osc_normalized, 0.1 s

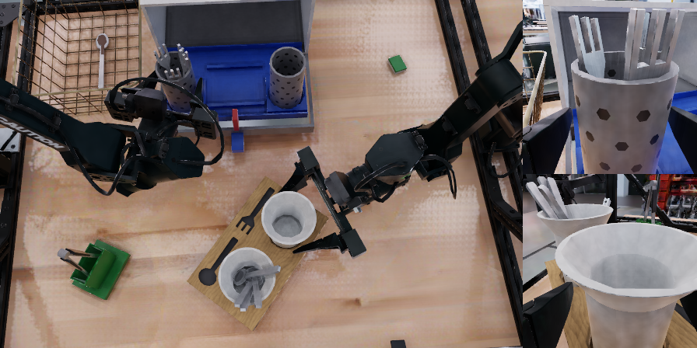R -156 -58 105, -35 92 -19, 93 36 0, 79. L 101 107 126, 95 -29 -12, -29 -96 0, 71. Camera -312 -15 791, 33 -1 -94, -7 -100 -1

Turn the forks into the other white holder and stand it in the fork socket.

[0.000, 0.000, 0.000, 0.000, 0.000, 0.000, -1.00, 0.000, 0.000, 0.000, 0.000, 0.000, 0.000, -0.81]
